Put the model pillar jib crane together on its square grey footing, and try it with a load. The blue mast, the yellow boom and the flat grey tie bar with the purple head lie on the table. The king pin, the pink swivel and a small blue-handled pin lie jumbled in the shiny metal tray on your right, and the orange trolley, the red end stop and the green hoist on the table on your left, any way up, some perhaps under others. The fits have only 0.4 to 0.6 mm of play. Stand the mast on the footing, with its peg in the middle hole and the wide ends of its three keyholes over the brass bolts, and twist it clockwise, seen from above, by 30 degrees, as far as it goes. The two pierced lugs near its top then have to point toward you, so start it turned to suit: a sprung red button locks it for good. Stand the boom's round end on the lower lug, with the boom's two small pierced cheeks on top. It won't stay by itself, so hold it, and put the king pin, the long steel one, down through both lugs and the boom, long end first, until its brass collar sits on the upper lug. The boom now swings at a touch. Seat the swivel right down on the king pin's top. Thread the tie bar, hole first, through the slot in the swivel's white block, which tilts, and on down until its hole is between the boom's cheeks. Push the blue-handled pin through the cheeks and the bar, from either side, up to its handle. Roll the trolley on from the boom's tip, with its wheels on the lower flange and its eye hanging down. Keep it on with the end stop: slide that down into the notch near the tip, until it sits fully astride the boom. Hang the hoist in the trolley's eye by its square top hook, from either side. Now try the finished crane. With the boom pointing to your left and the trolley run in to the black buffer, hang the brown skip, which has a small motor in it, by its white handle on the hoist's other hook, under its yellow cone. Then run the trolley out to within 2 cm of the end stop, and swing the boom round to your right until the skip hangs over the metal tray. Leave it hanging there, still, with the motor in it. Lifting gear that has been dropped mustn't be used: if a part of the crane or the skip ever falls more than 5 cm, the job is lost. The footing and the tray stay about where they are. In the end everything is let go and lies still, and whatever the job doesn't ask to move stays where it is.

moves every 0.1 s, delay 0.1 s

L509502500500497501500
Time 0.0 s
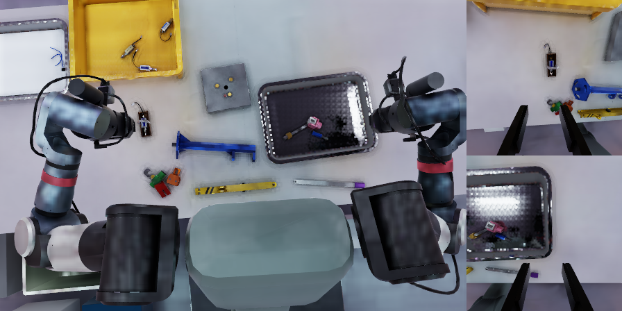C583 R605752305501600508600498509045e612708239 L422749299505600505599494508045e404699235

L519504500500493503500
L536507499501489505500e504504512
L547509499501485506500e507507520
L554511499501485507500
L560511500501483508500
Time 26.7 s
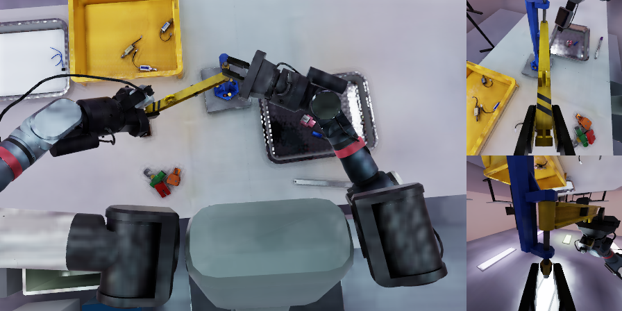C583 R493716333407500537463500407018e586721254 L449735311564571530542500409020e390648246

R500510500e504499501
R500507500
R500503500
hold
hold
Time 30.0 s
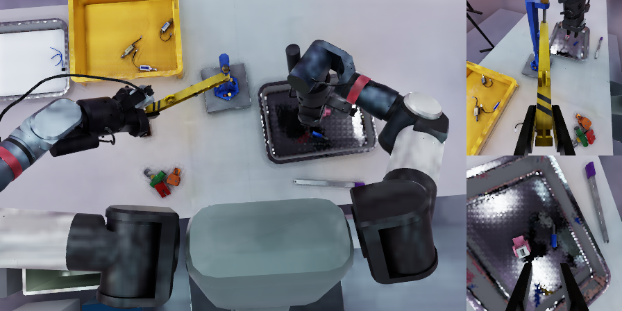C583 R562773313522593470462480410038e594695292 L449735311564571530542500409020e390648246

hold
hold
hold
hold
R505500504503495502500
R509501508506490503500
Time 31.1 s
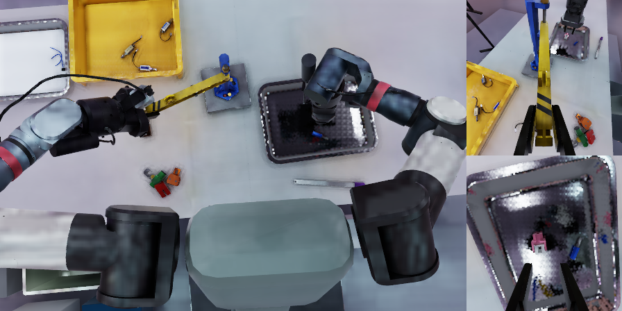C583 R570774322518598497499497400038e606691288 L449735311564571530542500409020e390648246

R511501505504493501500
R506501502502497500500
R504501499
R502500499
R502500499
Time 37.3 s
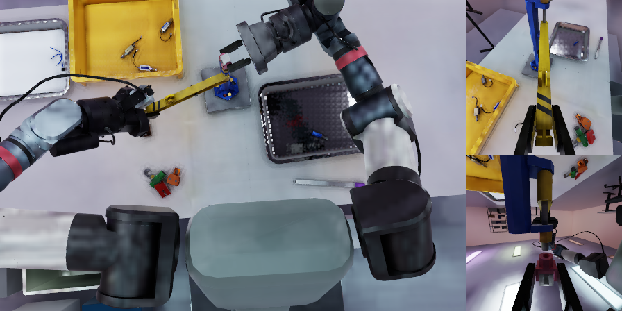C583 R493707331410517459541499409029e577695299 L449735311564571530542500409020e390648246

hold
hold
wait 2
R499500500
R498501501
R499502501
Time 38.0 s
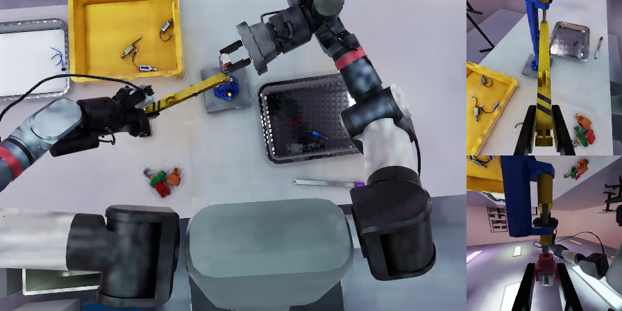C583 R493708332410516459541499409029e576695298 L449735311564571530542500409020e390648246

hold
R500502500
hold
R499502500
R499502499
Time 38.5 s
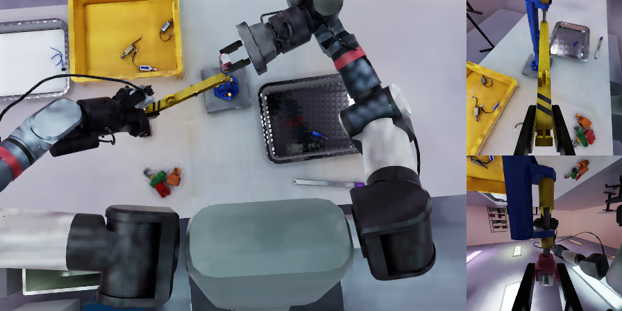C583 R493709332410516460541500409029e576695299 L449735311564571530542500409020e390648246

R499502499
R500502500
R500504500
R500506500
R499504500
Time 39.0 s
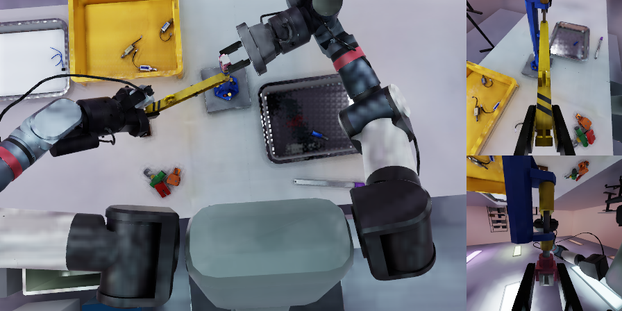C583 R493710332410516459541500409029e575695299 L449735311564571530542500409020e390648246

R500501499
R500500499
hold
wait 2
R500504500
R500508500
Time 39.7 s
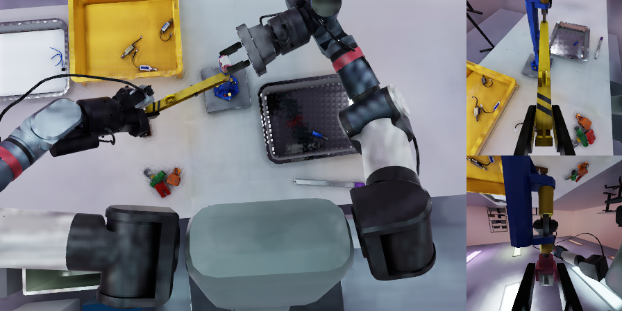C583 R493711332410516459541500409029e575695298 L449735311564571530542500409020e390648246

R499506500
R499502500
hold
hold
R500501500500499500514
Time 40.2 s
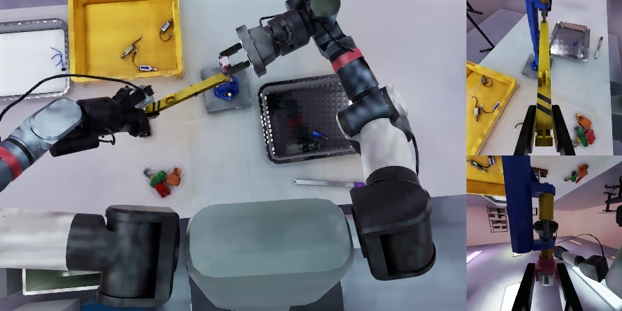C583 R493712332410516459541500409029e575695299 L449735311564571530542500409020e390648246

R500501500500499500511
R499500500500500500509
hold
hold
hold
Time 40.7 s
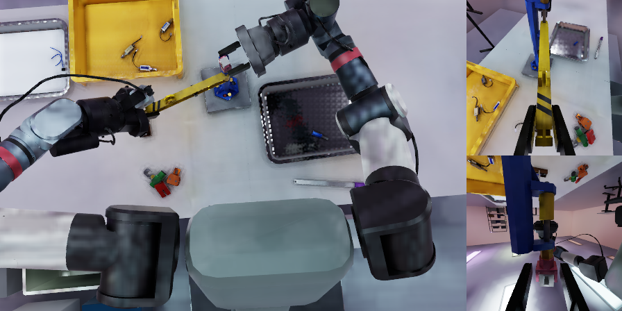C583 R493712332410516459542500409039e575695299 L449735311564571530542500409020e390648246

R510499504
R519497508
R528499507495503497500
R531502501491505494500
R536515488482508488500
R538523478474512484500
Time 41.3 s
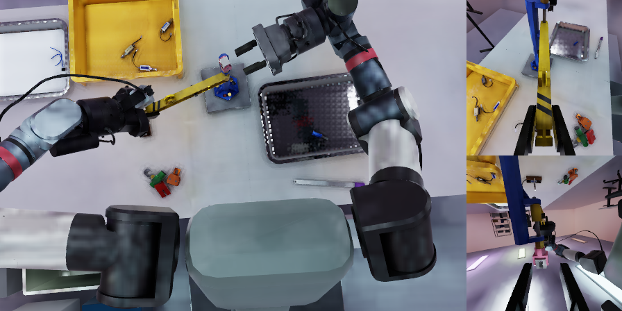C583 R506714331409519462535481408039e586696294 L449735311564571530542500409020e390648246

R543529470470514482500
R547531467467515480500
R548531467466516480500
R547531467467516481500
R547531467467517482500
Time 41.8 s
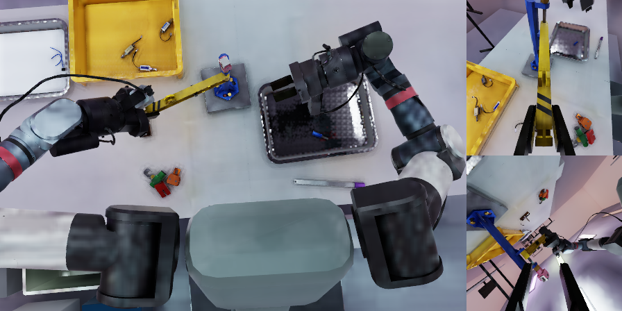C583 R528729315409530473495425434039e610699274 L449735311564571530542500409020e390648246

R547531467466518483500
R548531466466519484500
R547530466467521484500
R547530466467522485495
R547530466467522486495
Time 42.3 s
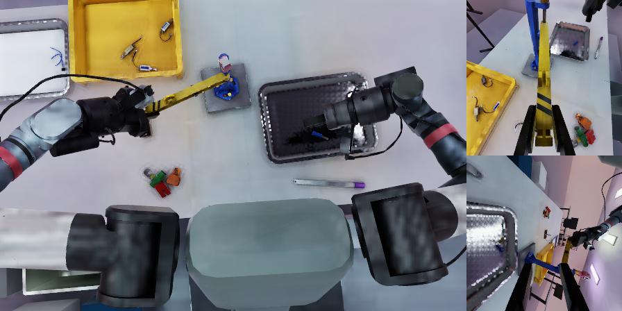C583 R551744298411542483458409498037e626690254 L449735311564571530542500409020e390648246

R547530466467523486495
R547529466467524487500
R547529466468525489500e508484472
R547530466468526490500e505488474
R546530466469528491500
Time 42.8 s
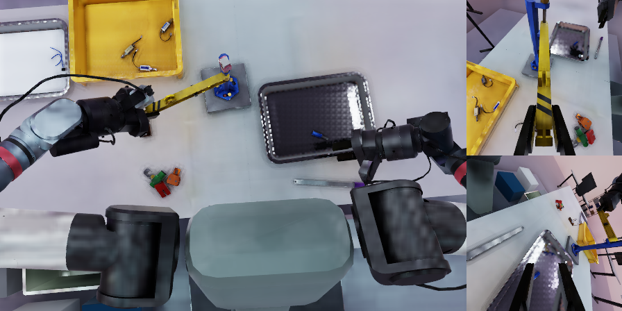C583 R575759281416553494457439567032e633680241 L449735311564571530542500409020e390648246

R546530466469528491500
R545529466470527492500
R543527469472527493500
R535522474477522494500
R527518478482518495500
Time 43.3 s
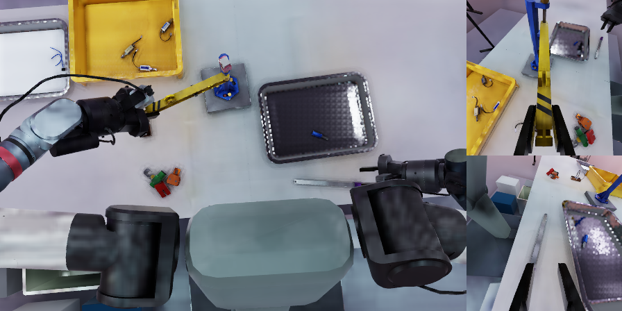C583 R596773265423563503493487599032e633677233 L449735311564571530542500409020e390648246

R518512486488512497500
R512509489492508498500
R505503496496504499500
R500501500
hold
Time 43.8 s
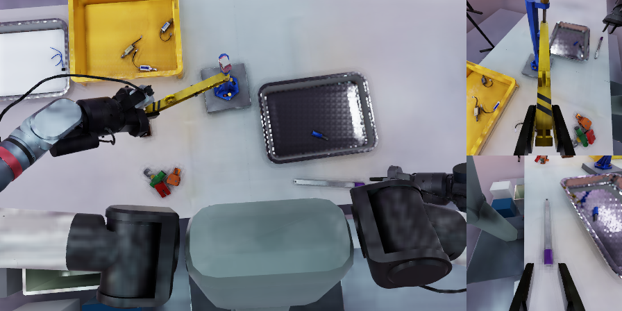C583 R602777261425566505506500600032e632679232 L449735311564571530542500409020e390648246

hold
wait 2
R499509503
R497518506
R491518505
R487513503
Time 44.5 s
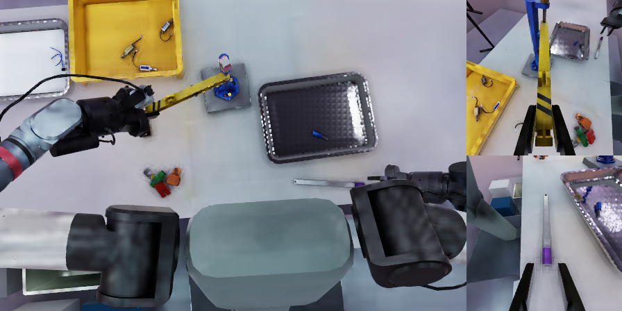C583 R600783263426567504506500600032e631683233 L449735311564571530542500409020e390648246

R488510501
R489509501
R493505501500500501468
R497502501500500501468
R499500500500500500481
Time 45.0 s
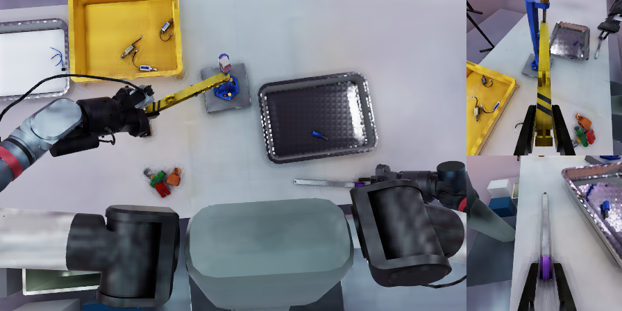C583 R597786263425566504506501600018e629686234 L449735311564571530542500409020e390648246

R499500500500500500483
R500500499500500500483
R500500499500500500483
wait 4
R500490500
R500480500
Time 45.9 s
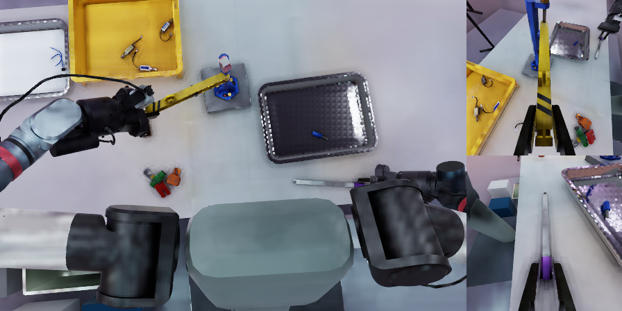C583 R596783263425566505506500600018e630683234 L449735311564571530542500409020e390648246

R497473508502499501490
R491471515504498502490
R481471527508496503490
R475472535511495504490
R470471542512494505490
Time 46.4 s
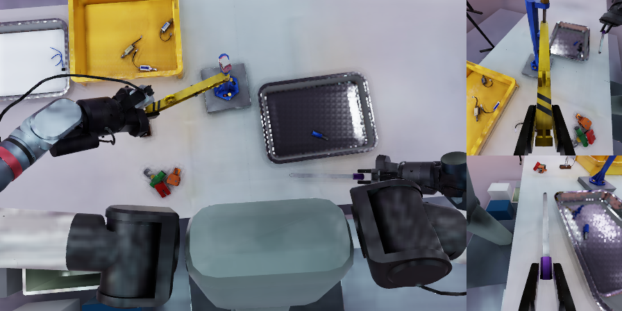C583 R589770273422562507501490599018e633676235 L449735311564571530542500409020e390648246

R469470545513493505490
R468469547514493505490
R468470547514494505490
R468469547514494506490
R468468547515494506490
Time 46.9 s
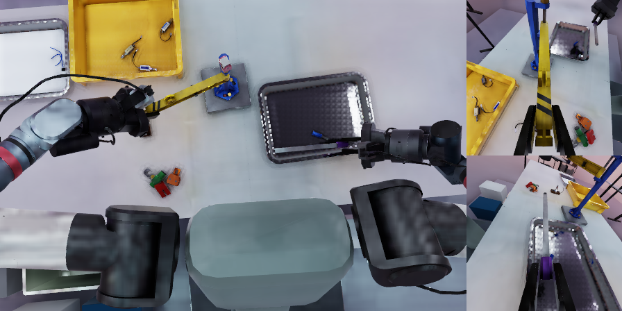C583 R573755296416553512492466594018e634677242 L449735311564571530542500409020e390648246

R468467547516494506490
R470467547517494506490
R471466548519494506490
R472465548520494507490
R473464548521494507490
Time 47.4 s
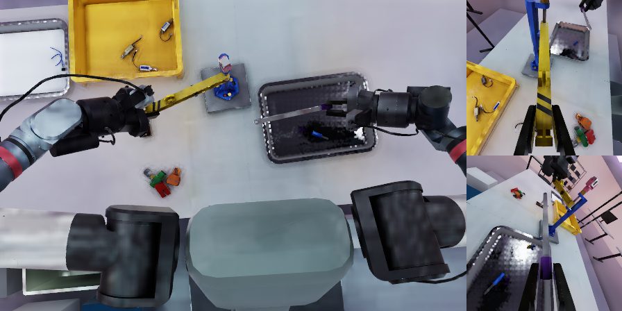C583 R558737322409538517487435575018e629685254 L449735311564571530542500409020e390648246

R474464548522495507490
R477462549525495507490
R480461549528496508490
R487460548531497508490
R493461545533498508490
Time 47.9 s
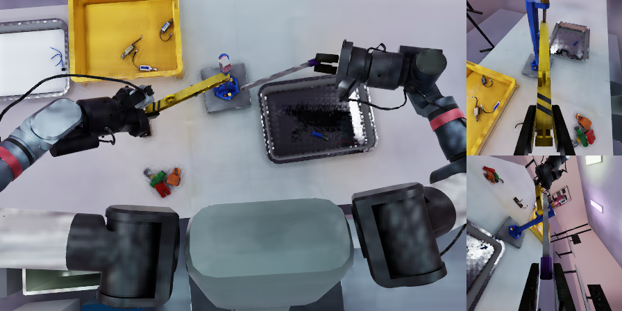C583 R549719346404516524492406532018e619694267 L449735311564571530542500409020e390648246

R497466538529499508490
R497472530524500507490
R492481517515500505490
R488487506509500503490
R489494500504500501490
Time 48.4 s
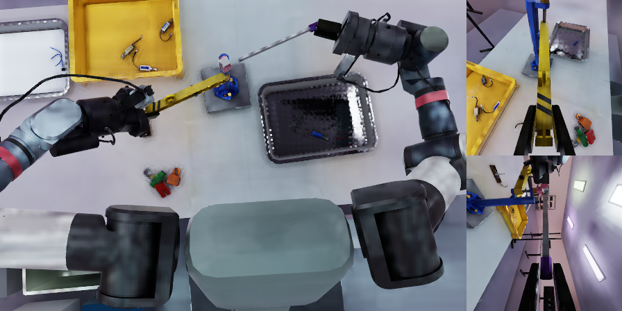C583 R547710356404501526499400502018e611698275 L449735311564571530542500409020e390648246

R493497499
R496500498
R497500498
R498500499
hold
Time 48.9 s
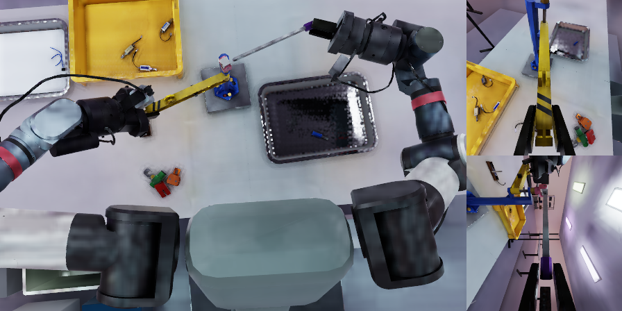C583 R545709355404501527499400501018e611699275 L449735311564571530542500409020e390648246

hold
hold
R499501500
R499501501
R498501501
R498500500
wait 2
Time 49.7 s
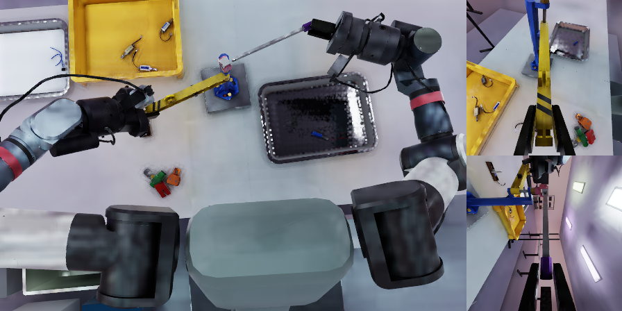C583 R544709355404501527499400501018e610699275 L449735311564571530542500409020e390648246

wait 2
R498500499
R497500499
R497501499
R498501499
R498500498
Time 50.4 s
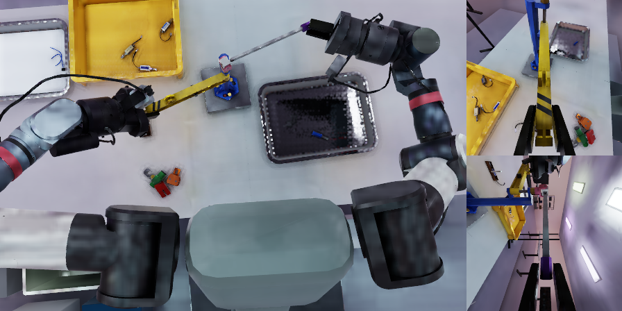C583 R543709355404501527499400500018e610699274 L449735311564571530542500409020e390648246

R498500498
R498501498
R498501498
R498501498
R498501499
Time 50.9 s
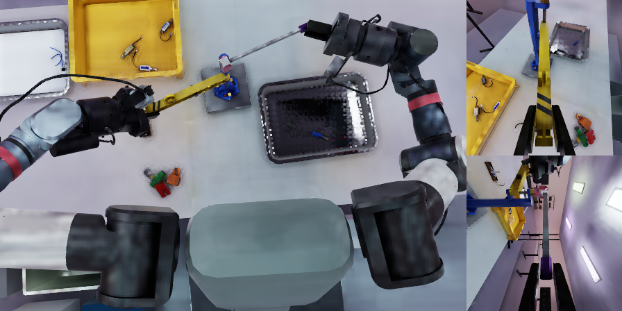C583 R542709354404501527499400500018e610700274 L449735311564571530542500409020e390648246

R497501499
R497500498
R498500498
R498500498
hold
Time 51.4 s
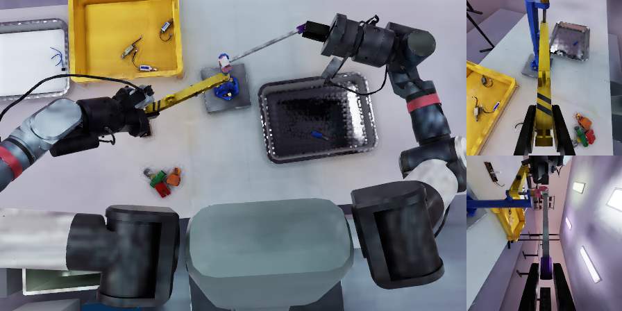C583 R540709354404501527499400500018e610700273 L449735311564571530542500409020e390648246

hold
hold
hold
R494500497
R488501495
R484500492500499499490
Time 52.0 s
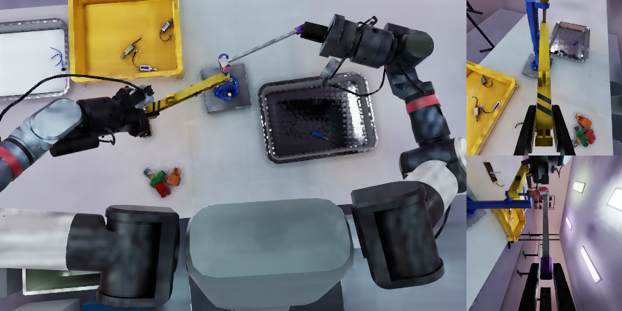C583 R538709353404501527499400501018e611700273 L449735311564571530542500409020e390648246

R483498491
R481494491501499496490
R480492490503500493490
R479490489504500492490
R479492488504500491490
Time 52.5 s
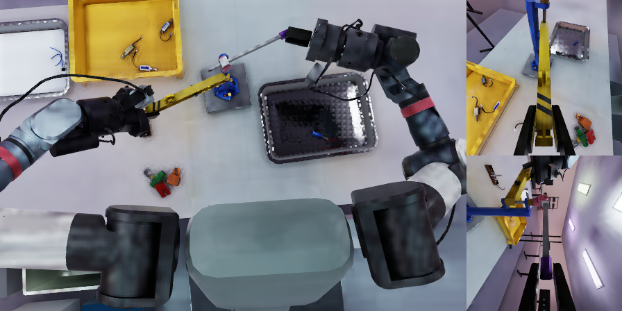C583 R526706347404509527490401498018e613698272 L449735311564571530542500409020e390648246

R479493489504499491490
R478493489505499491490
R477495489505499491490
R477497488505499491490
R477499489505500492490
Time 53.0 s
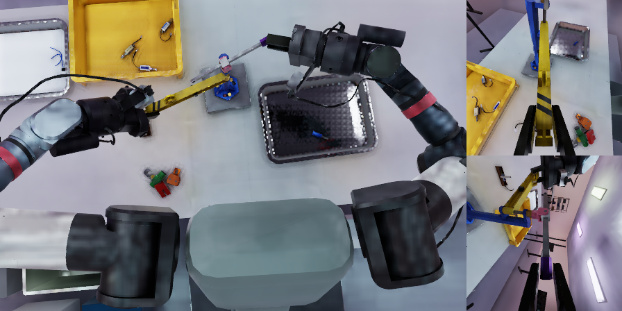C583 R516703343406521527476403492018e617692275 L449735311564571530542500409020e390648246

R478500489504500493490
R480503490503499495490
R481504491502499498490
R481506491
R481506491
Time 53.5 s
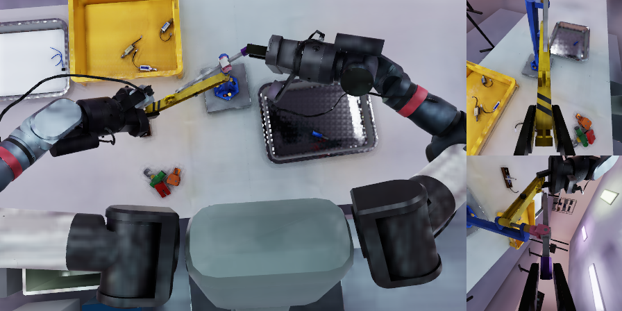C583 R505706338408526528470405489018e616686281 L449735311564571530542500409020e390648246

R484505492
R487504494e492507503
R492502497e495507501
R497500499
hold
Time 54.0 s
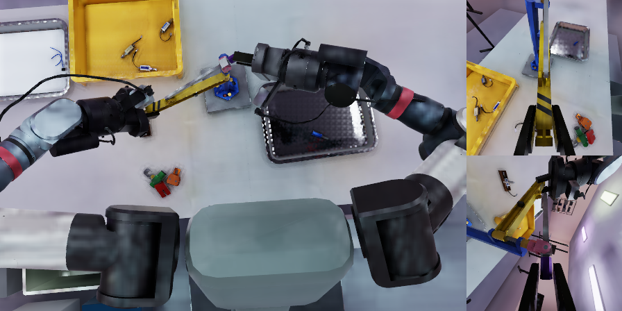C583 R500707335408526528470405488018e614688283 L449735311564571530542500409020e390648246

hold
L501500499
L501500499500499500490
R500500500501500498490
R500499500501500497490
R501499500502500497490
R501499501502500497490
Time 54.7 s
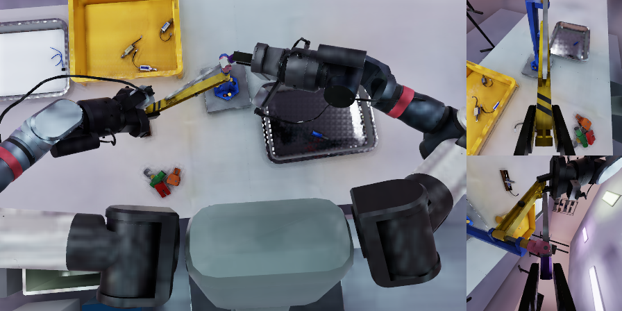C583 R500707335408528528467406487018e614687283 L449735311564571530543500409020e390648246

R501500500501500497490
R500499500501500497490e496509497
R500499500501500497490e495513495
R500500500501500498490
hold
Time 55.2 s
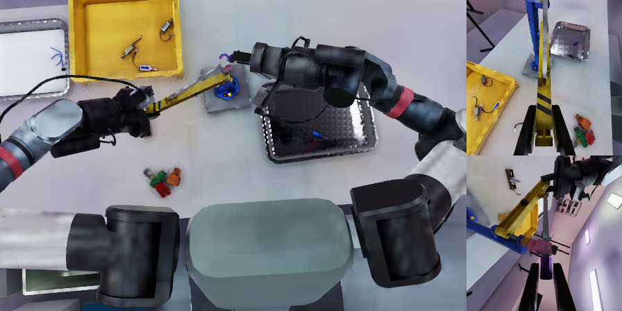C583 R500707335410532529463408485018e613689283 L449735311564571530543500410020e390648246

hold
hold
hold
hold
hold
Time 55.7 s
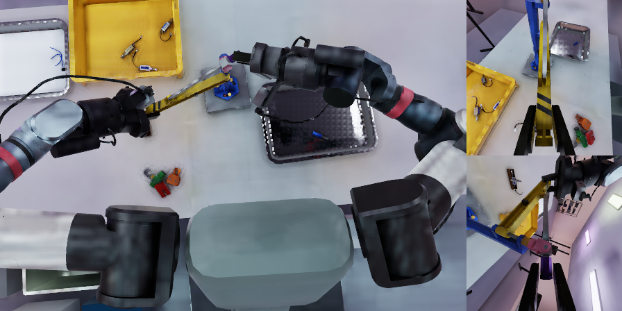C583 R500707335410532529462409485018e613689283 L449735311564571530543500410020e390648246

R498500499501500498490
R496501498501500497490
R496500498e493510498
R498500499e495510497
hold
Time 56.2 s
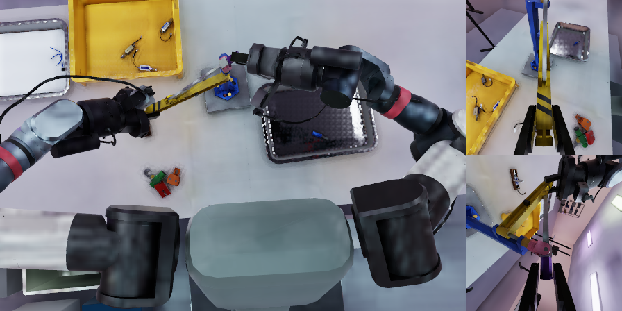C583 R499707335411535529460410484018e611691283 L449735311564571530543500410020e390648246

hold
hold
R500500500500500500514
R500500500500500500509
R500500500500500500507
hold
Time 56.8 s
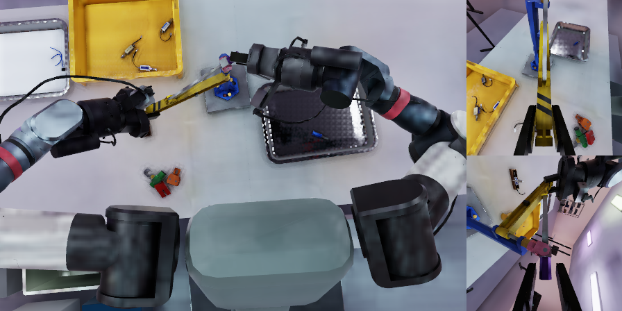C583 R499707335411535529460410484027e612691282 L449735311564571530543500410020e390648246

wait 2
R510496497
R519493494
R527501493501498493500e517492488
R529510490501495487500e515489491
R530526488502491476500
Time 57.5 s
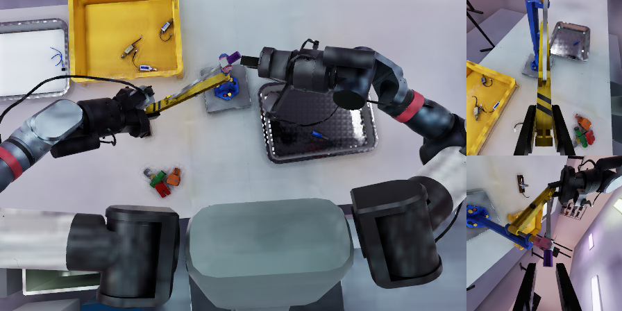C583 R508707331413542525453414482027e616687281 L449735311564571530543500410020e390648246

R532539486503488467500
R533545484503484462500
R535548483501481460500e483490526
R536548484499479460500e474498527
R533547483497478462500
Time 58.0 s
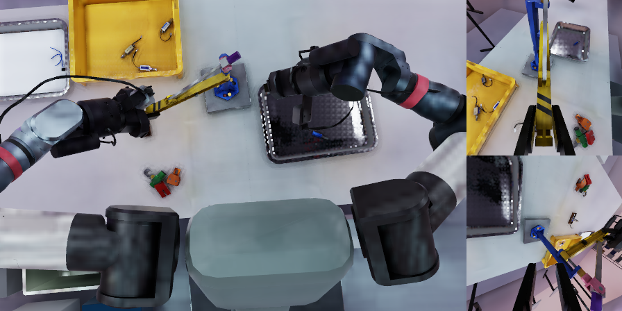C583 R527732321455589504417461460027e612680289 L449735311564571530543500410020e390648246

R534547483494477463500
R534547483491476464500
R534547483487476465500
R534547482485476465500
R533545483483478467500
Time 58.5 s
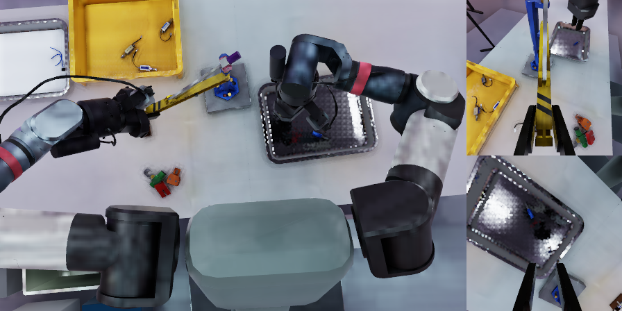C583 R547760310529593478435502424027e587685300 L449735311564571530543500410020e390648246

R532543483482480469500
R527536487485484474500e444515499
R521529489487486479500e447513494
R514518496492490486500
R509512496495494491500
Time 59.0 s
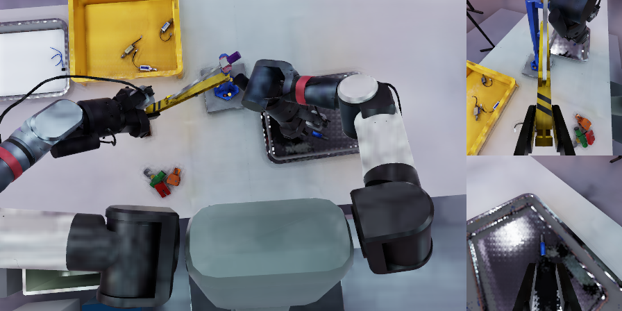C583 R558774304566569470456502410027e565693301 L449735311564571530543500410020e390648246

R506506499498498495500
R502502499
hold
hold
hold
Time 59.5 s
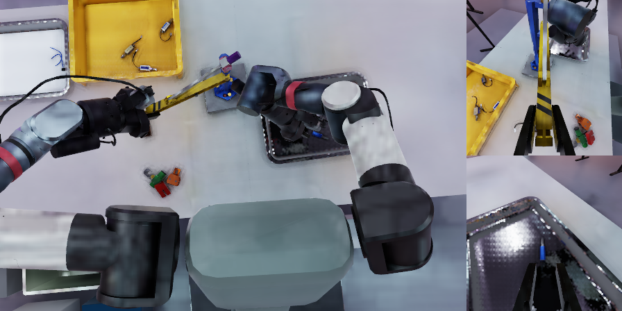C583 R559776304569566470458502409027e561695299 L449735311564571530543500410020e390648246

hold
R504505501503498502500
R507510500507497503500
R509510499506497503500
R507508499504497503500e510492506
R504504500503499502500e504492506
R502499503
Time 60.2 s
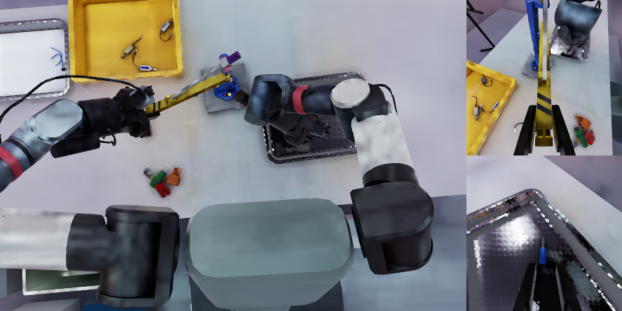C583 R562780303567571479462508408027e566694300 L449735311564571530543500410020e390648246

R504503501
R508507500
R511510498
R511511498
R509509498e500500500
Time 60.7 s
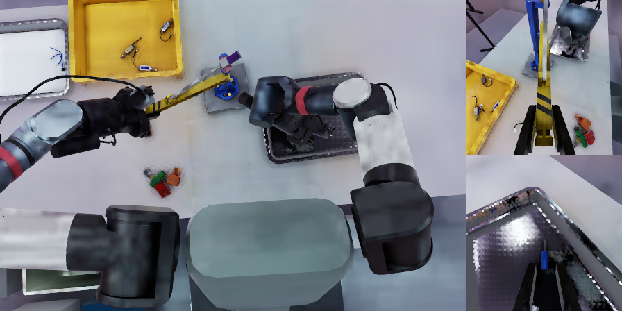C583 R565783303567572479462509408027e567694300 L449735311564571530543500410020e390648246

R508508498e500500500
R505503501500500500473
R502502502500500500473
R501501501500500500486
R500501500500500500489
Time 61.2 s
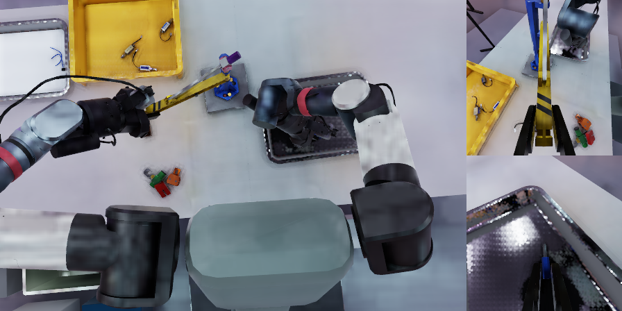C583 R567785302567571479462508408012e567694299 L449735311564571530543500410020e390648246

R500501500500500500489
R500501500500500500489
hold
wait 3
R500491500
R500480500
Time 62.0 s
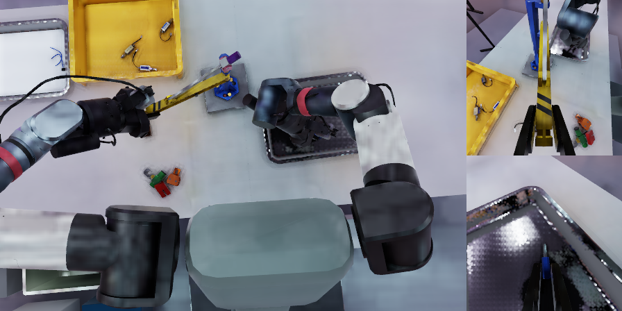C583 R567784302567571479462508408012e568693300 L449735311564571530543500410020e390648246

R490471502500494505490
R479470503499488509490
R463471503498478516490
R451472503498471520490
R443472501498468522490
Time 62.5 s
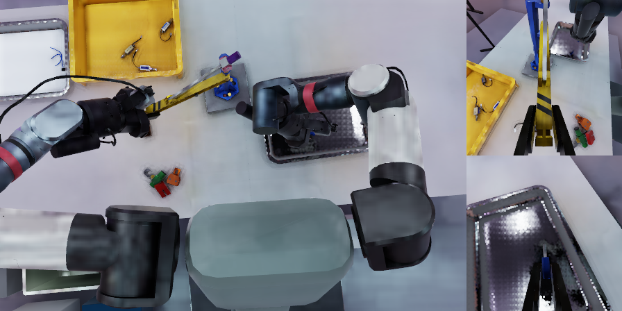C583 R553770301555584494490500400012e572683306 L449735311564571530543500410020e390648246

R442471502499466522490
R442470502501465521490
R441470502503465519490
R441470501506464517490
R440469500509463516490
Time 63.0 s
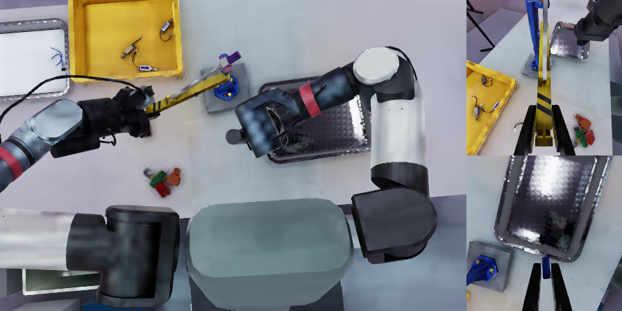C583 R523756302517596521552509415012e568673310 L449735311564571530543500410020e390648246

R440469499512463514490
R440469499514463513490e483493501
R441470498516464511490e481497499
R442470497518466510490
R442470497521467508490
